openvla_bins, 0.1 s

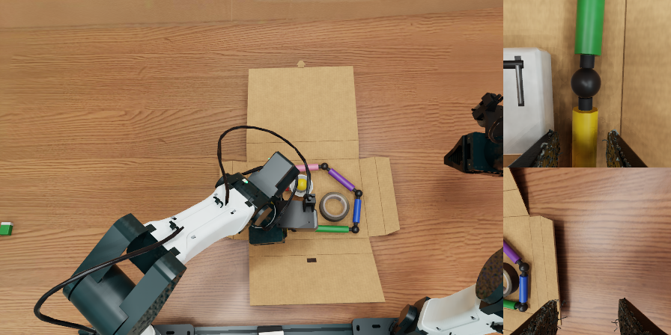R 390 -13 804, -31 12 94, 95 10 30, 33. L 53 122 882, 33 34 88, 2 93 -37, 25. Camera 895, -1 -36 -93

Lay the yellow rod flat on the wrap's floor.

128 128 128 128 128 128 96 131 122 124 131 130 128 75
